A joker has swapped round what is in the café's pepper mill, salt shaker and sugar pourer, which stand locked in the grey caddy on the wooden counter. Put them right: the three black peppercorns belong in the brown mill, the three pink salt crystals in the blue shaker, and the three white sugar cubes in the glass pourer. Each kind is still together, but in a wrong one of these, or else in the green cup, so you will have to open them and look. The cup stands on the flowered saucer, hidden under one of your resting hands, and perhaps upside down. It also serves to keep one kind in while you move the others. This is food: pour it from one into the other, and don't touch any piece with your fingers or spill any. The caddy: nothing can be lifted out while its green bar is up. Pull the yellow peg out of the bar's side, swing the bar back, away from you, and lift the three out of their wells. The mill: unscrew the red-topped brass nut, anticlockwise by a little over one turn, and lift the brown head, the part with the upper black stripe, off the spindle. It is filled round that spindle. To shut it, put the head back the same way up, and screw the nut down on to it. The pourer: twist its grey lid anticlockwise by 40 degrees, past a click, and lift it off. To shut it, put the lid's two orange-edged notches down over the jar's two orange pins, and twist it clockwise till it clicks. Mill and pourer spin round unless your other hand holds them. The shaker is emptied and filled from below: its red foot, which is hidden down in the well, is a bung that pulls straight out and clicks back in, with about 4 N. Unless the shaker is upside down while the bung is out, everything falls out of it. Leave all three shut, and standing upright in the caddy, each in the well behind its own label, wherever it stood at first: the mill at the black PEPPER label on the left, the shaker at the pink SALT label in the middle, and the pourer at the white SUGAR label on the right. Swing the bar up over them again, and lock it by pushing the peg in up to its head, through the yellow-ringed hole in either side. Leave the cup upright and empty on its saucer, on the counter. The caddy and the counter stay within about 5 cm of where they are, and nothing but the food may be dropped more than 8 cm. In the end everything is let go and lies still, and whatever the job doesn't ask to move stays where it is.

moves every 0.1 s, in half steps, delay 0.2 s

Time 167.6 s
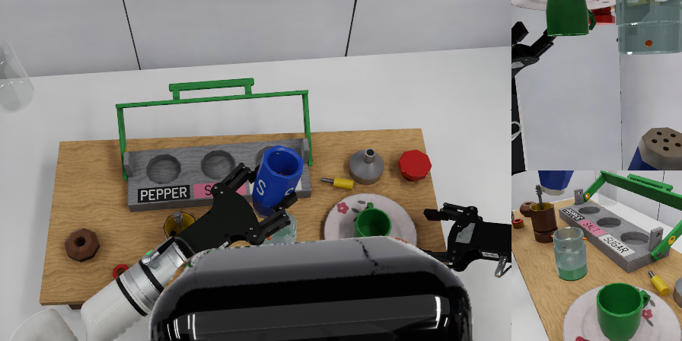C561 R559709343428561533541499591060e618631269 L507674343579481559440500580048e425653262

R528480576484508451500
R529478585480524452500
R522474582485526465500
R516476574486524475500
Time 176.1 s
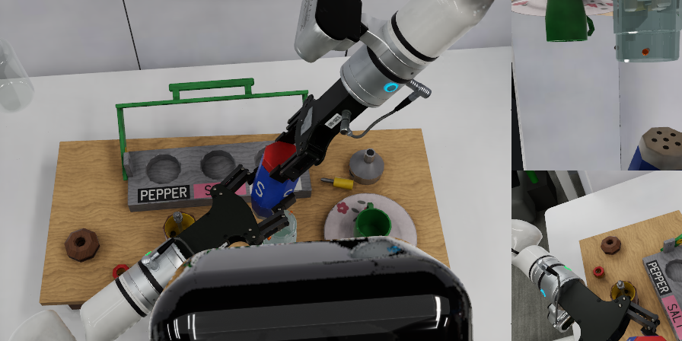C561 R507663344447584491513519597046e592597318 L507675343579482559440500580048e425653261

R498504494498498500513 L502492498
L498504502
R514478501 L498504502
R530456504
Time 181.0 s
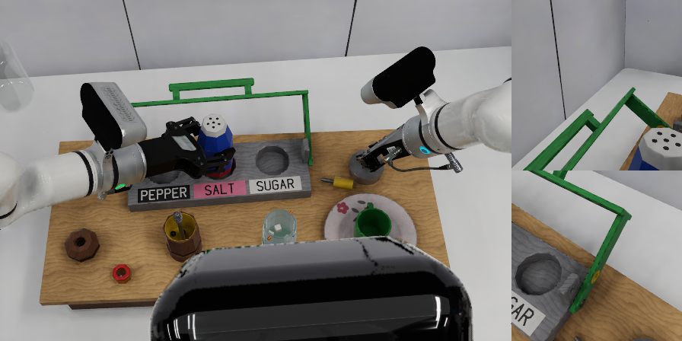C561 R542709375470588536576500565018e602618308 L487698373573545551558500418048e417639283

R500500498500500500486
R500500498498500500486
R500476498
R500452500
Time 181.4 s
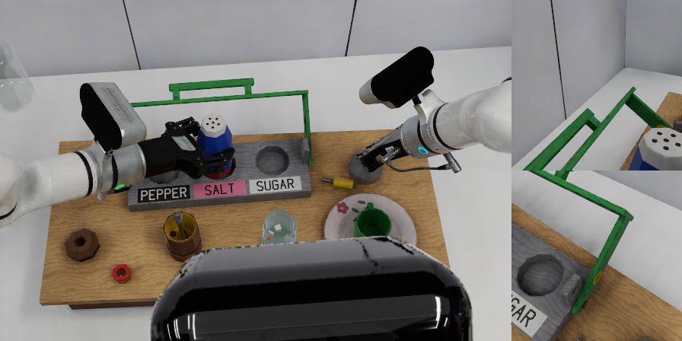C561 R542709374470588536576500565015e602618308 L487698373573545551558500418048e417639283

R500460504e510488497
R504486502e506502494
R504504496
R500504496
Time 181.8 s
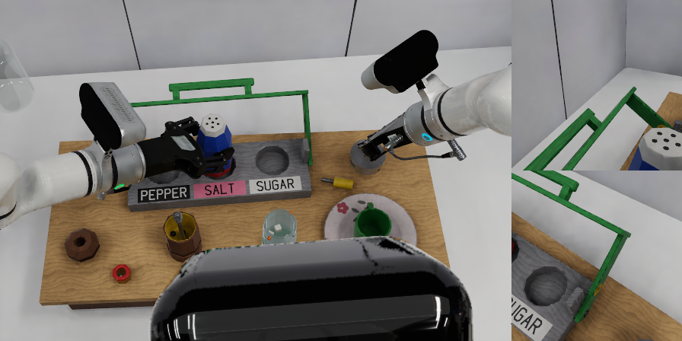C561 R542703375470588536576500565015e603615308 L486698373573545551558500418048e417639283

hold
hold
L502508500
L502518500
L504522496
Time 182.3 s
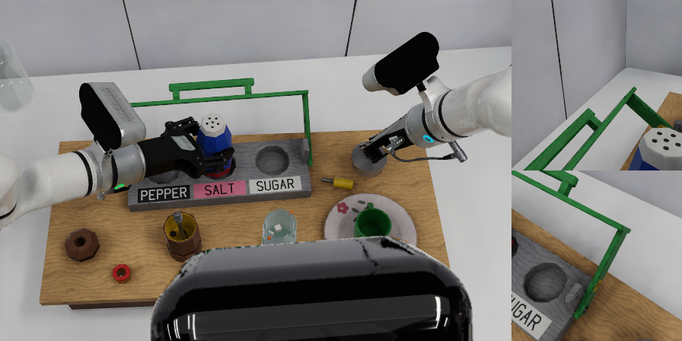C561 R542703374470589535576500565015e603616308 L486698373573545552558500419048e417639283

L504524494
L500528494
L499532492
L497534492
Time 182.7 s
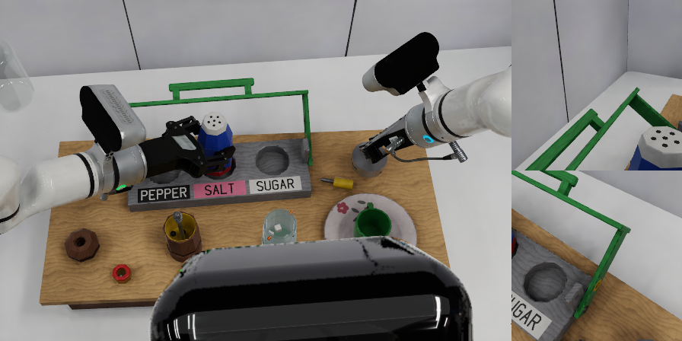C561 R542704374470589535576500565015e603616308 L487699374573543552558500419048e419640283

L496524496
L498514498
L498510498
L498508498
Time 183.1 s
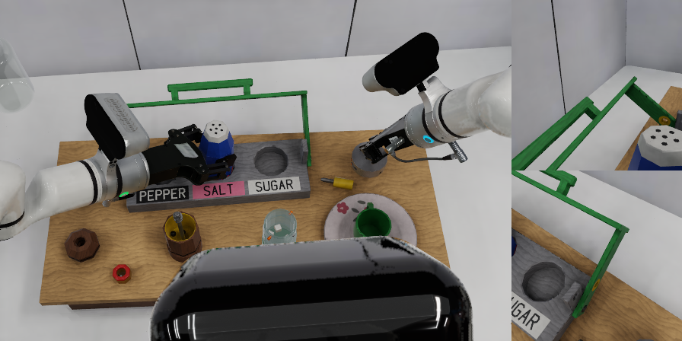C561 R542704374470589535576500565015e603616308 L487703373573544552558499418048e421641284

L498508498
L498508498
L496508498
L496508498
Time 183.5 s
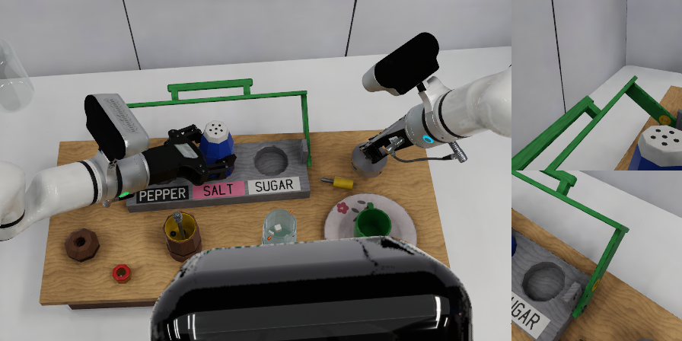C561 R542704374470589535576500565015e603616308 L487703373573544552558499419048e422641284

L498508498
L498508498
L498508498
L496508498
L496508498
L498506498
L498508498500500502514
L498508498500500502511
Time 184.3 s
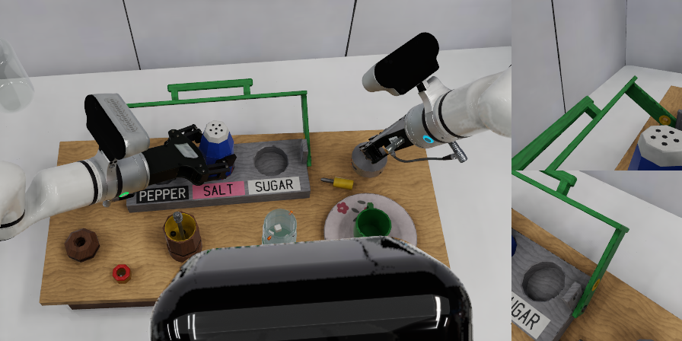C561 R542704374470589535576500565015e603616308 L487703373573544552558499418048e422641284

L498506498500500502510
hold
L481488482
L460476471
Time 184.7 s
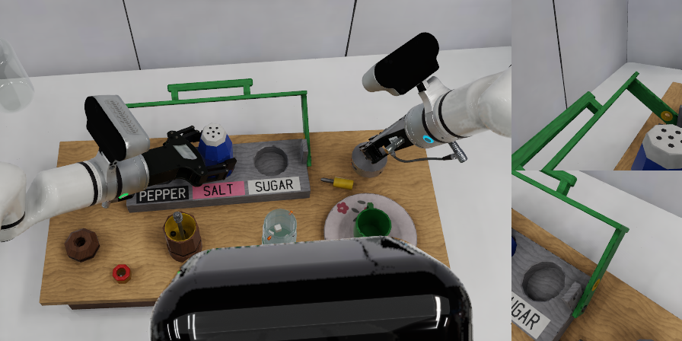C561 R542704374470589535576500565015e603616308 L486704373573545552558500419058e421641283

L455466462
L469458459498498502500
L498454448498492502500
L517454437500488504500
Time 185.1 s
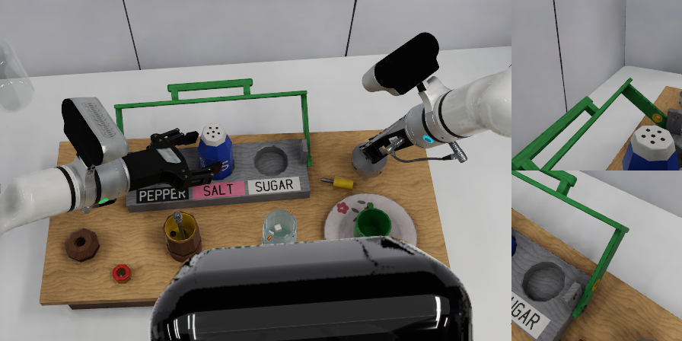C561 R542704374470589535576500565015e603616308 L481698368573545552558499419058e413639277

L539476409500484504500
L549494412502482504500
L528502430502488504500
L519492441506482504500
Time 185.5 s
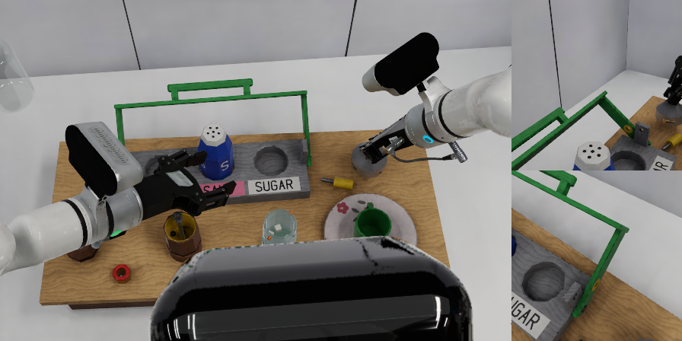C561 R542704374470589535576500565015e603616308 L488691352568547557566497425058e401630270

L537502417502478502500
L543536419496482500500e531580460
L528562446496482498500e537604417
L517574463494484496500
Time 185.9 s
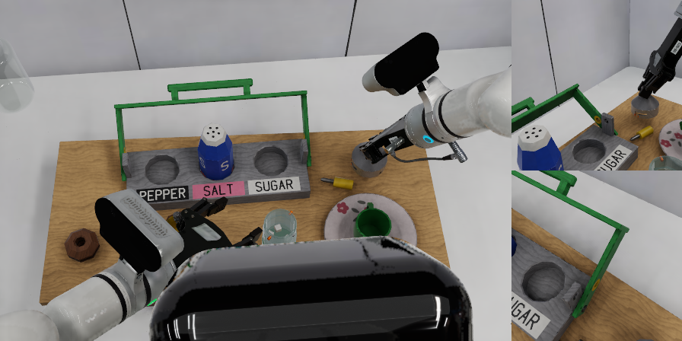C561 R542704374470589535576500565015e603616308 L496692337559546566573502432058e401626276

L520566470498492496500
L511538483e524538450
L511510489e511516469
L504496500
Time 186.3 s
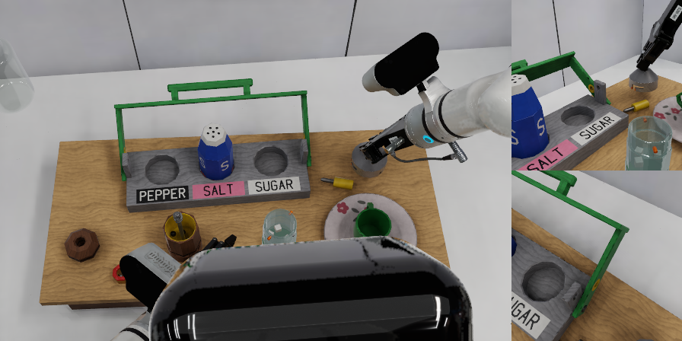C561 R542704374470589535576500565015e603616308 L498705330554547570579501439058e408641263

L504500496
L504500496
L504498496
L504498498
L504500498
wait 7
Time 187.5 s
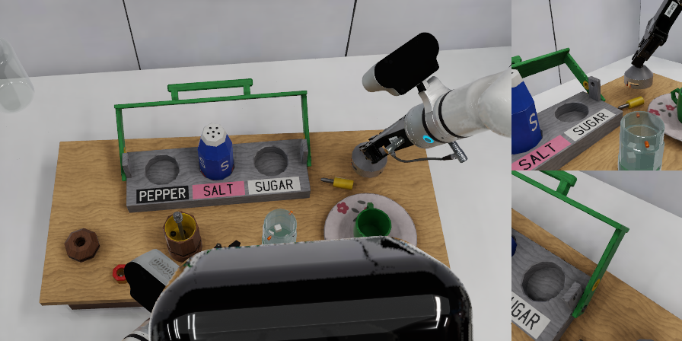C561 R542704374470589535576500565015e603616308 L499705330554547570579500439058e409643259

L513504515509500493500
L524510532519502485500
L531514533521504488500e550540476
L536510531519506491500e548532508
L539510535510504495500
L541510541506502500500
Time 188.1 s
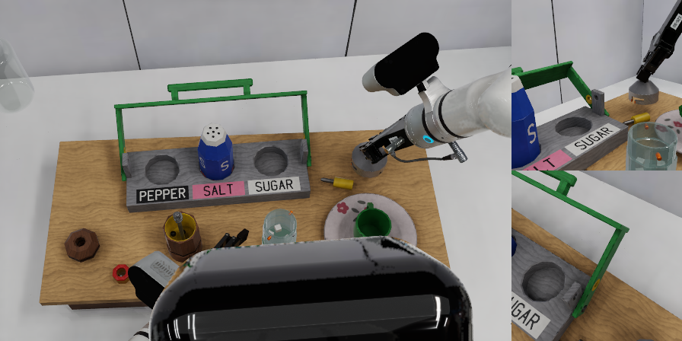C561 R542704374470589535576500565015e603616308 L503708336558534574579499439058e416648257

L533506535
L524506524
L511504511500500498460
L506500502500500498460
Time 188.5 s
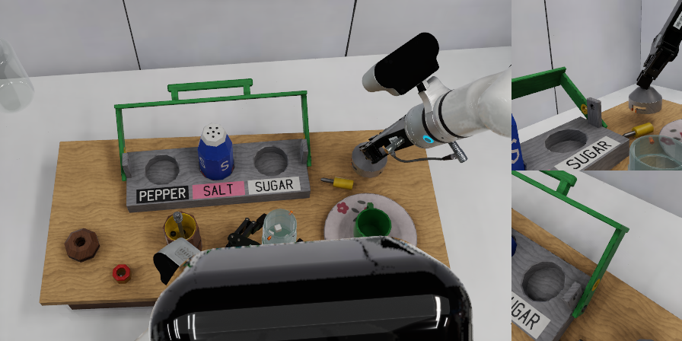C561 R542704374470589535576500565015e603616308 L509711343559531575579500438058e423652261

L500500500502500500460e503504488
L500500500500500500460e503504486
L500500498500500502460
L500500498500502502460
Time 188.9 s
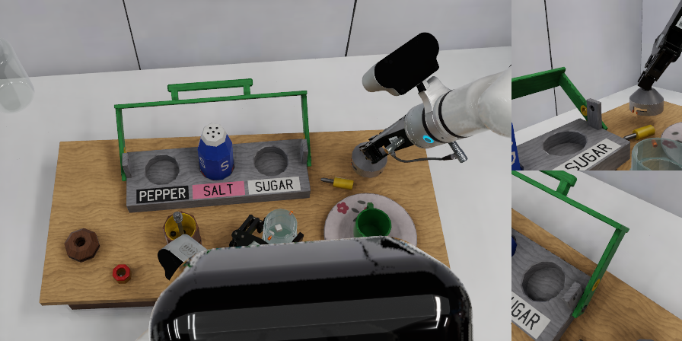C561 R542704374470589535576500565015e603616308 L510711344559531575579499438046e425652262

hold
hold
hold
hold
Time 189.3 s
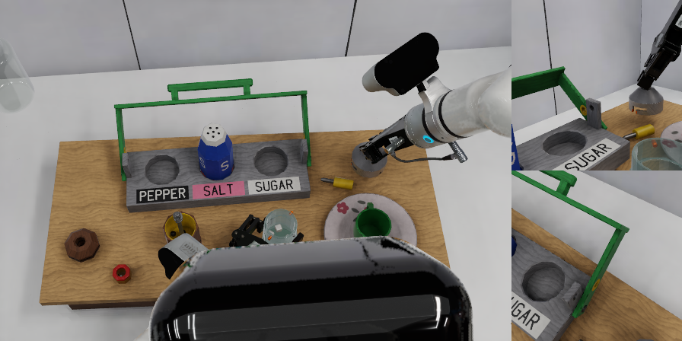C561 R542704374470589535576500565015e603616308 L510711344559531575578500438046e425653261

R476476478500486498490
R453454456498470496490
R427430438496444496490
R419420429496426496490
R406436418498418502490
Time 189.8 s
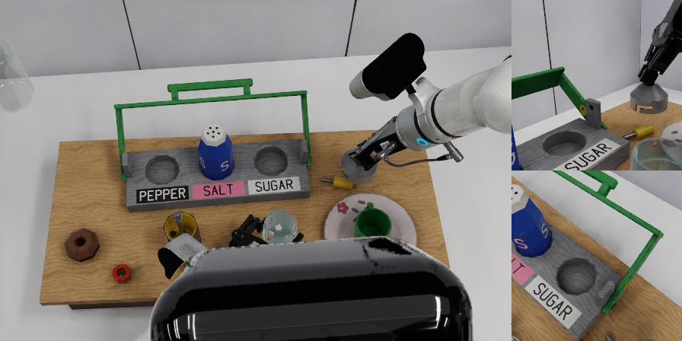C561 R536698367466590529564499577015e603613310 L510711344559531574578500438046e424652261

R403458412498416504490
R411484415498434506490e452522520
R412494425499450508490e455530514
R446518446500472504490
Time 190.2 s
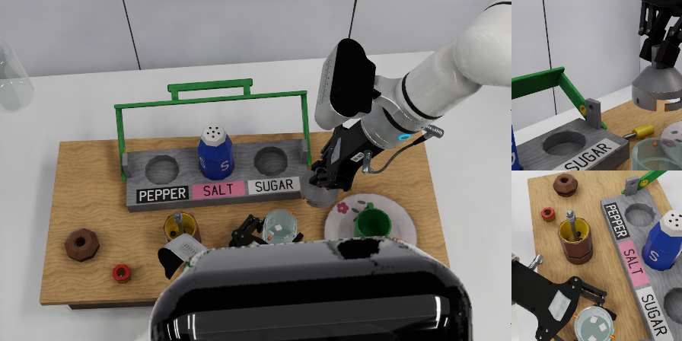C561 R518687351456590505511500599015e597608315 L510711344559531574578500438046e424652261

R468526471500488502490
R491520491
R496506496
hold
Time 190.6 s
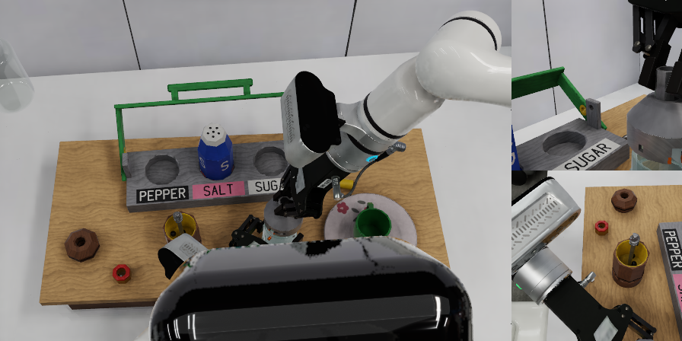C561 R508690342453588497493500600015e591613316 L510711344559531574578500438046e424652261

hold
R500510500
R500518500
R502520498
R500514500
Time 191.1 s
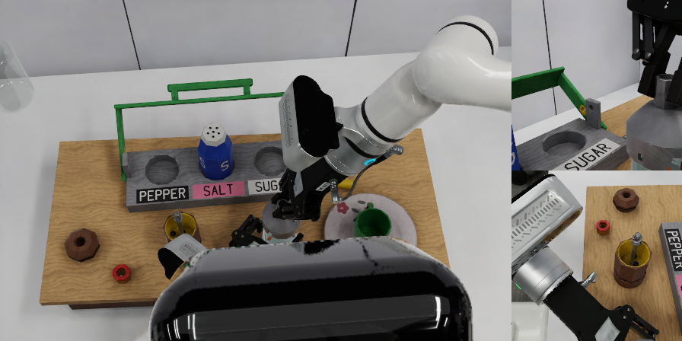C561 R507691342453588497493500600015e591614316 L510711344559531574578500438046e424652261

R502510500500504500490
R502508500500508500490
R502506500500510500490
R502504502500512500490
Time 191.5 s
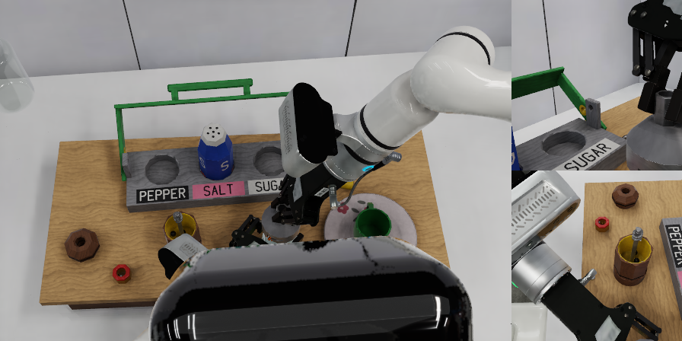C561 R507693342453588498495500600015e591615315 L510711344559531574578500438046e424652261

R502510502500504500490
R502518500
R502514500500516498490
R502506502500534498490
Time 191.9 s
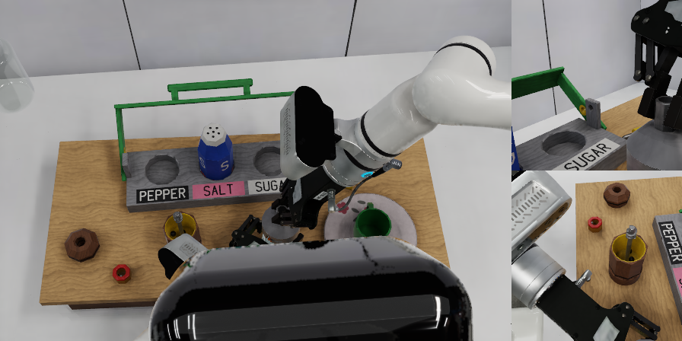C561 R507695342453588500500500600015e592616314 L510711344559531574578500438046e424652261

R506504502502540498490
R506504500502542500490
R506504500502542500490e505526486
R504504500500542498490e495534488
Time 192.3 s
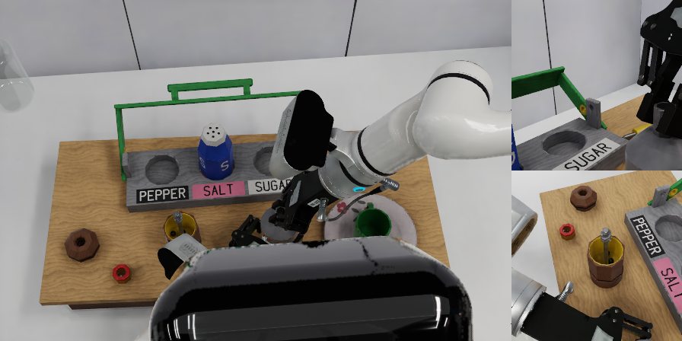C561 R507695342454588511525501597015e594617313 L510711344559531574578500438046e424652261

R504504500500542498490
R502504498502540498490
R502504498502538498490
R502504498500536498490
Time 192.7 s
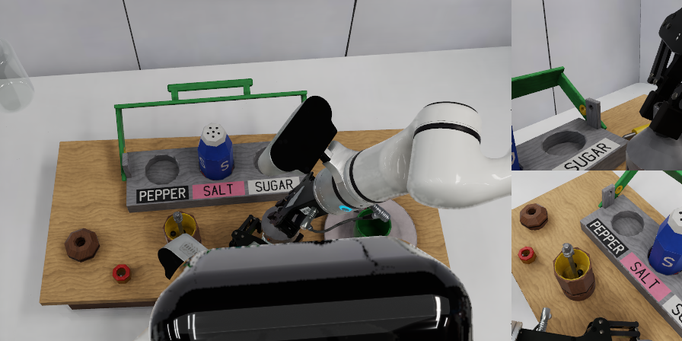C561 R507695343460588526555501584015e593622311 L510711344559531574578500438046e424652261

R502504498500520498490
R502504498
R502504498
R502504498
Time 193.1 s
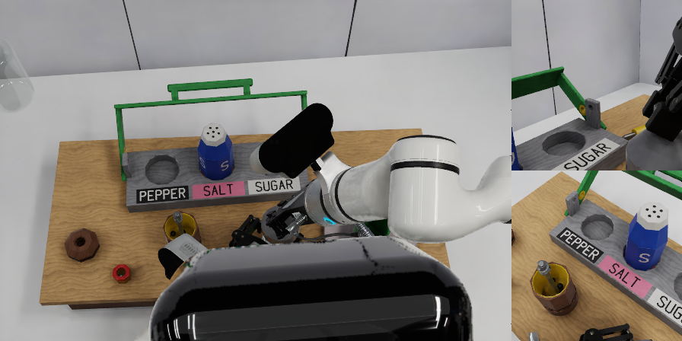C561 R507695343466588533570500571015e588627311 L510711344559531574578500438046e424652261

R502504498
R502504498
R502504498
R502504498
R502504498
R502504498
R502504498
R502504498
R502504498
R502504498 L500500500500500500516
R502504498 L500500500500500500516
R502504498 L500500500500500500514
R502504498
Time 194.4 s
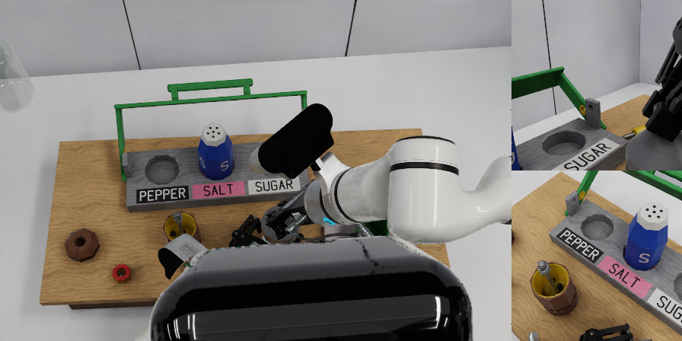C561 R507695343466588534570500571015e588627311 L510711344559531574578500438052e424652261

R502504498 L484492479
R502504498 L467482457
R501480508 L452472452
R500458520498498498490 L451458458
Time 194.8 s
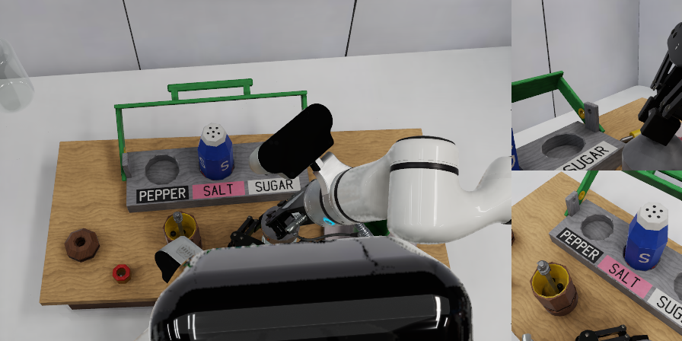C561 R507695343466588534570500571015e588626311 L509709341560531574578500438060e422651259

R497432560502492500490 L454450470e461474431
R495420590502490500490 L460446479e472476430
R493438608502492502490 L475470488
R489462607504490502490e472476518 L489498493
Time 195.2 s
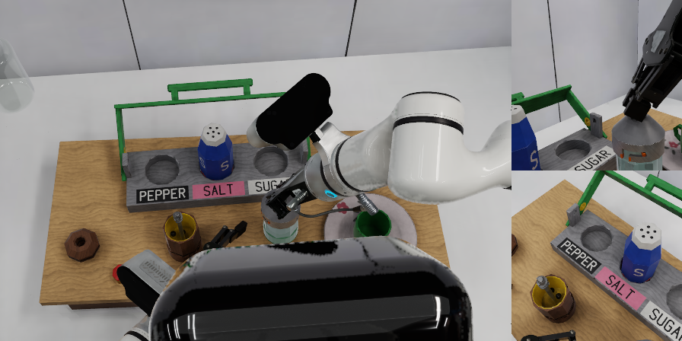C561 R507687349466589531567500574015e587621315 L501698334559530574578500437060e413647248

R492492596502492502490e465498511 L498506498
R489510583500496502490
R488526547
R488532523
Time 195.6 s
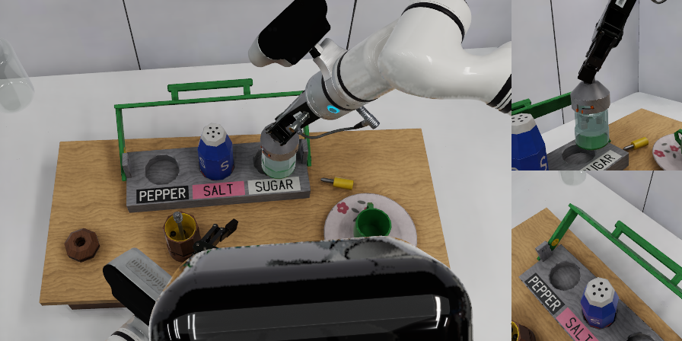C561 R507682370464588530561498579015e583615318 L499696333559531574578500438060e412645243

R492522503
R498508502
R498496502
R498496502
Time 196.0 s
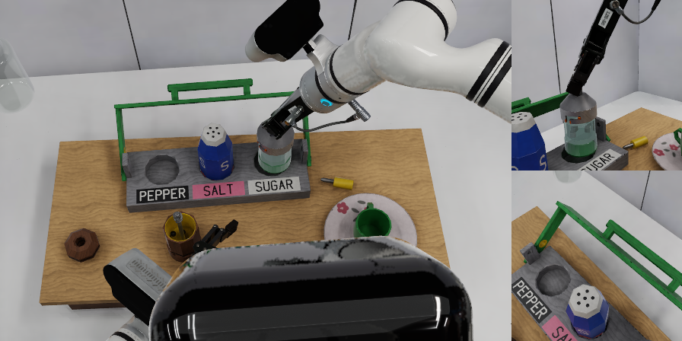C561 R506687374463588529561499579015e579617319 L499696333559531574578500438060e412645243

R498496502
R498496504
R498496504
R498496504
R498496502
R496496502
R496496502
R498496502
R498496504
R498496502
R498496502
R498496502
R498498504
R498498504
hold
R498496500
R498496500
hold
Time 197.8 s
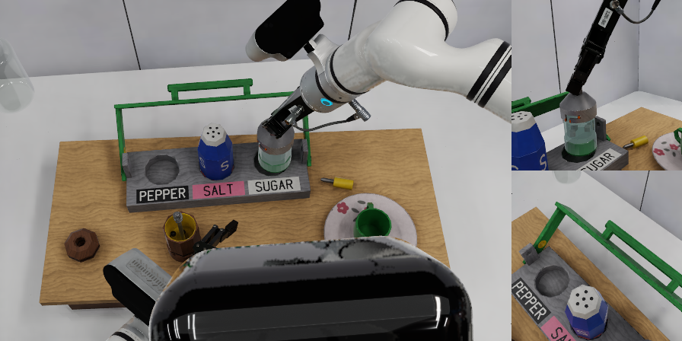C561 R506687374463588529561499579015e579617319 L499696333559531574578500438060e412645243

hold
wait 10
R496504504
R494506506
R494514504
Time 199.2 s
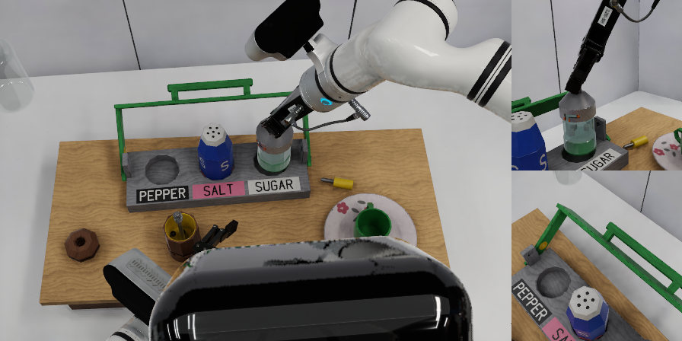C561 R506687375463588530561499579015e579617319 L499696333559531574578500438060e412645243

R494520500
R498524498
R500524498
R504532496
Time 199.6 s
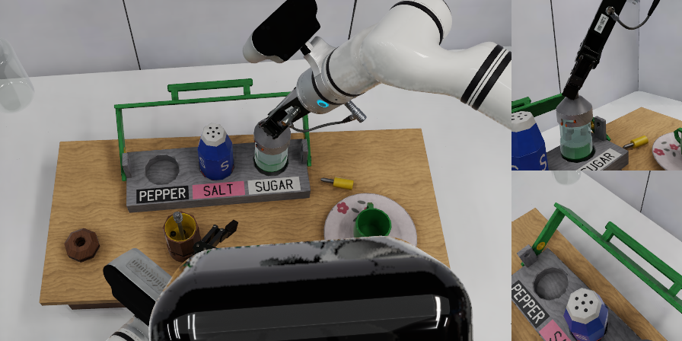C561 R504689375463588530561499579015e578618318 L499696333559531574578500438060e412645243

R509540493
R515538491494500496490
R510518495
R504506498
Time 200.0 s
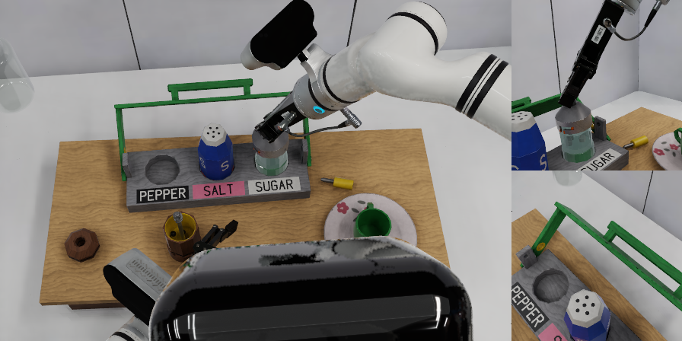C561 R504693376462587530561500579015e577620318 L499696333559531574578500438060e412645243

R504504498
R504504498
R504504498
R504504498
R504504498
R504504498
R504504498
R504504498
R504504498
R502504498
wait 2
L465502491498500502500
L431504480498500506500
L396510474492502519500
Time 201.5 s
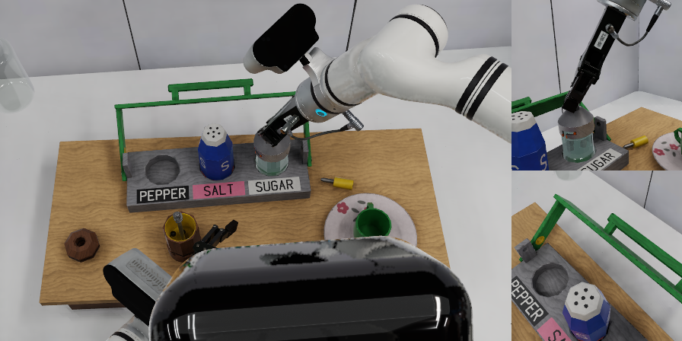C561 R504694375462588529561500579015e577620318 L499696333559531574578500438060e412645243

L382510468488506527500
L372518476479508534500
L419514485481506531500
L423508484473506534500e560538402
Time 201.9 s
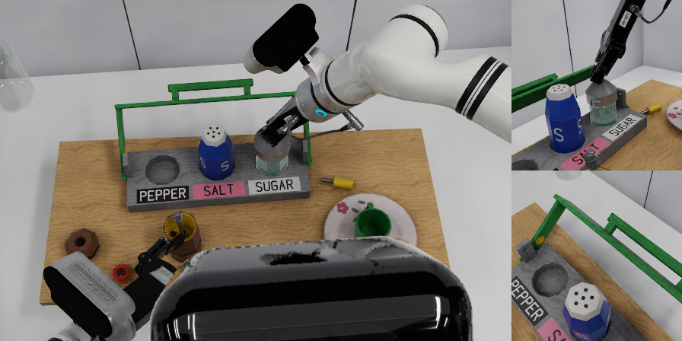C561 R504694375462588529561500579015e577620318 L478698328556544570576506436060e400633241

L410514491460512551500e540548473
L351534510451516580500e494516574
L328536524447520590500e460476671
L344512540447526584500e464444724
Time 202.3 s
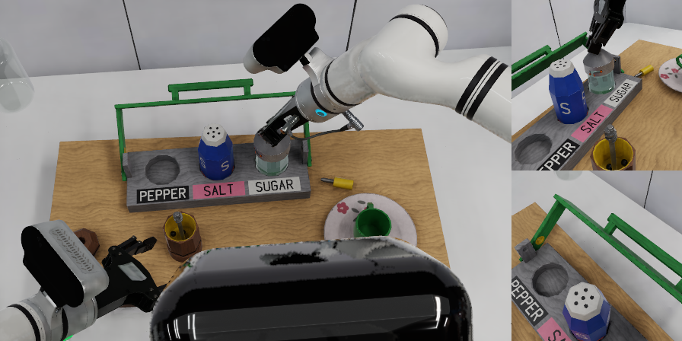C561 R504694375462588529561500579015e577620318 L468698325552565555567508426060e401631237

L376496546452530568500
L408492543454532552500
L430498528461524537500
L445494530474518526500
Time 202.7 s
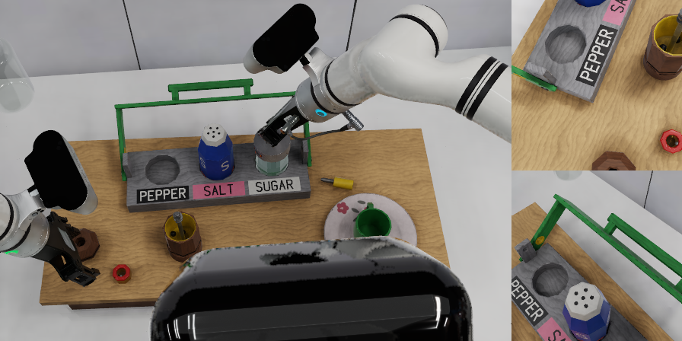C561 R504694375462588529561500579015e577620318 L439703331515597517548508412060e398623271

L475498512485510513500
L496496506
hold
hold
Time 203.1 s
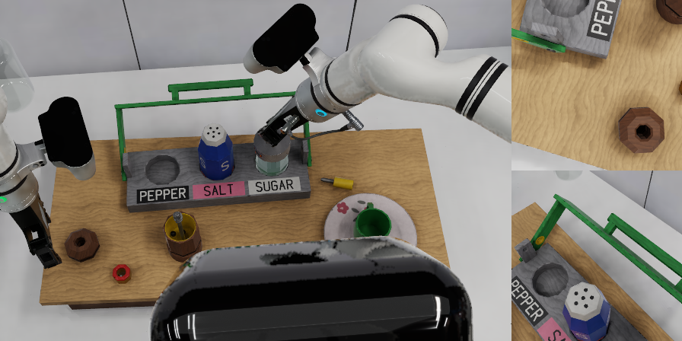C561 R504694375462588529561500579015e577620318 L429703335500600500538500407060e405617289

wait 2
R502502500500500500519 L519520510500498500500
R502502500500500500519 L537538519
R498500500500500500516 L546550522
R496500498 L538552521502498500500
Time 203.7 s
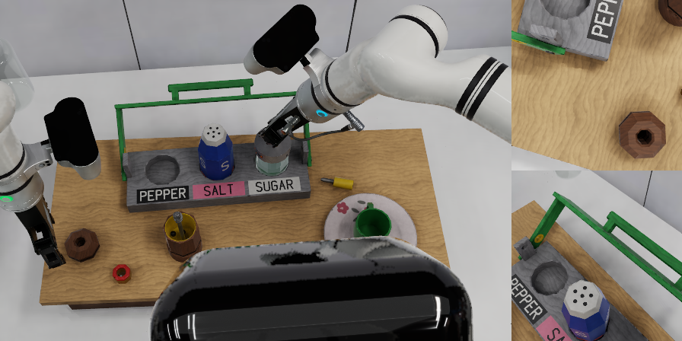C561 R505694376462588529561500579023e577620318 L431706336500600499538499408060e407618291

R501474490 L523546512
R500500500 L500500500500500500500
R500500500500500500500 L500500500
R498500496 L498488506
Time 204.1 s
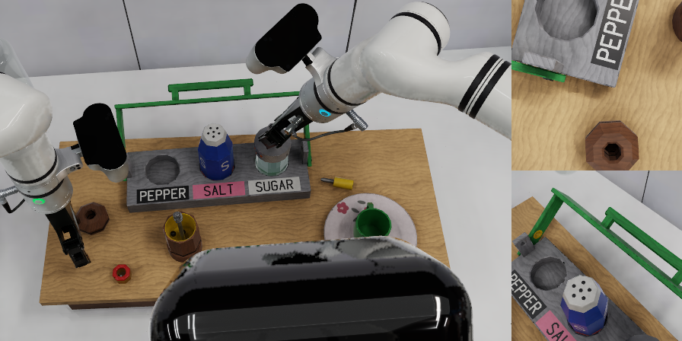C561 R506693375464589529561499579032e578620318 L436712339500600499539500408060e412622294

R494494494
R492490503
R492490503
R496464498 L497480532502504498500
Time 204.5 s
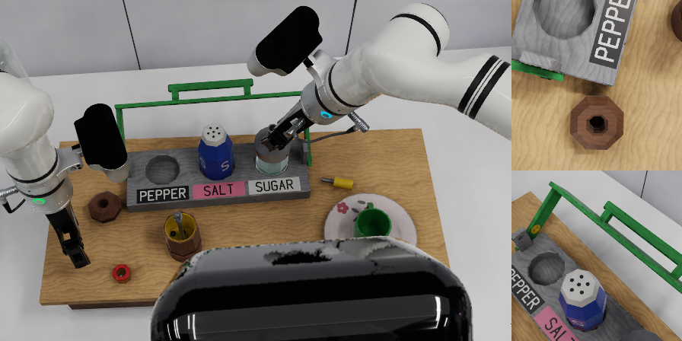C561 R507694374465589528561499579032e578620318 L436712338499600499539499408060e413621295

R501438492 L495460560504508498500
R506446476505494510528 L499452568504506498500
R509468457509488519528 L499458558502506498500
R514498425515480535519 L501476534
R511508407522472548500 L507492511
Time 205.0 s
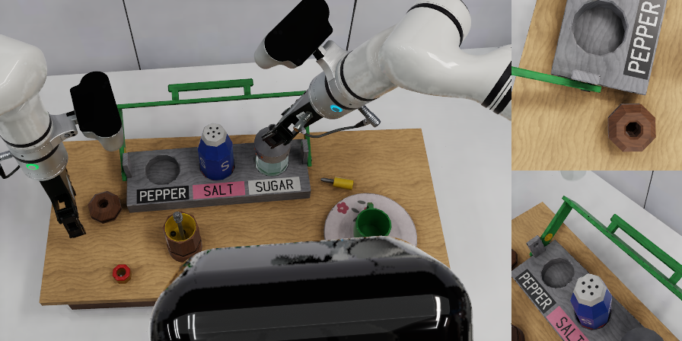C561 R508687370461587529559500581049e585619315 L435705349500600500535500406060e416617299

R484534400522474552500 L504500498
R449544412522478552500e525604360
R414550417515484543500e473600387
R402552426507494535500
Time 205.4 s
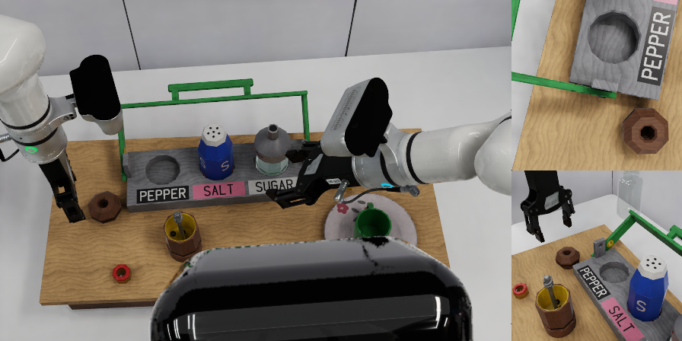C561 R507692352431567529538499592060e604634294 L435703352500600501534501406060e418615302

R410536443504498522500
R433526461501502514500
R465506489503502508500
R488496499500504506500
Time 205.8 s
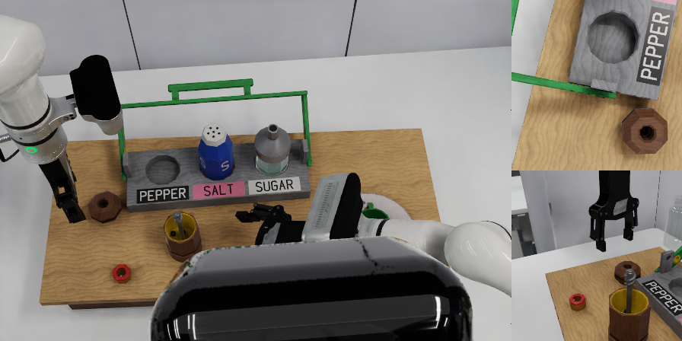C561 R491703336418551527531500595060e597649278 L435703352500600501534501406060e418615302

R499488512
R499490510
R497488510
R497488510
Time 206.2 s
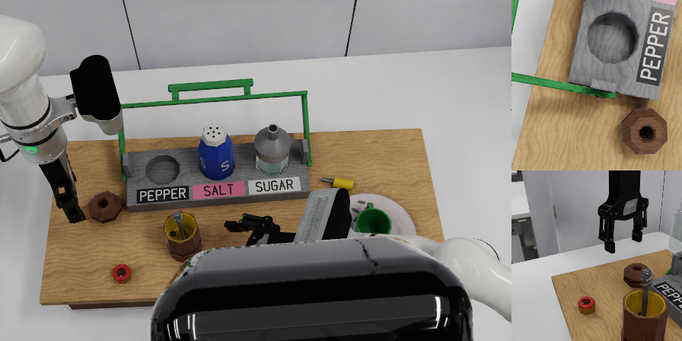C561 R488705334418550527532500595060e594651276 L435703352500600501534501406060e418615302

R497488510
R499490510
R499490510
R499490510
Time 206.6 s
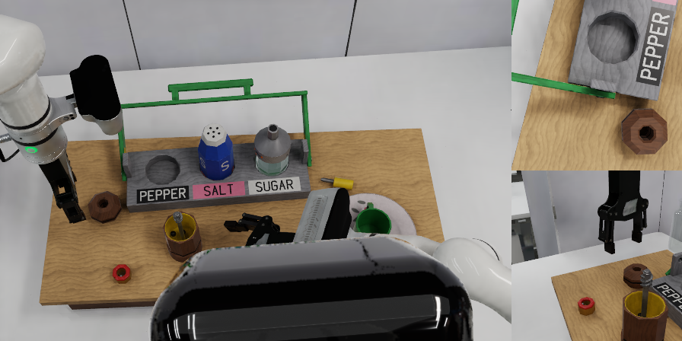C561 R488704334418549527532500595060e594651276 L435703352500600501534501406060e418615302

R499490510
R499490510
R499492508
R499492508
